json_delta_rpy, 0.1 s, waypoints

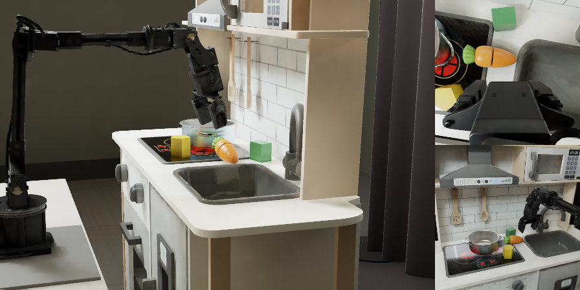R 360 -17 92, 28 2 -96, 11 -99 2, 52. Camera -89 -1240 305, 35 92 -20, 94 -35 0

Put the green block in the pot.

{"arm": {"position": {"x": 60.5, "y": 7.6, "z": -20.9}, "rotation": {"roll": 0.3, "pitch": 0.4, "yaw": 1.7}}}
